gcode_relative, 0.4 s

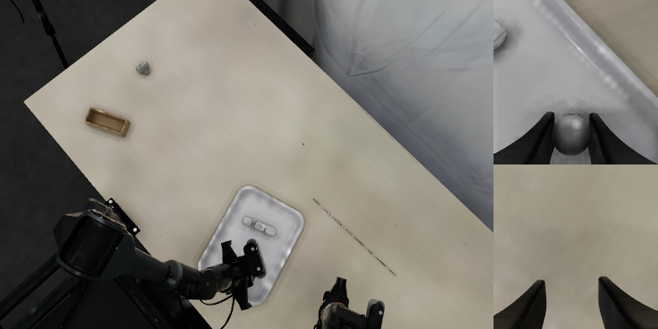R 269 -228 96, 6 -9 -99, -86 -51 0, 39. L 198 -31 36, 48 -24 -84, -42 -91 1, 24. Camera 221 10 1023, 15 17 -97, 73 -68 0

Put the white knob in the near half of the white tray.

T1 G91 G1 X0.0 Y0.0 Z0.0 A0.0 B0.0 C0.0 S39.2
T2 G91 G1 X-0.8 Y-0.8 Z-0.3 A0.0 B0.0 C0.0 S0.0
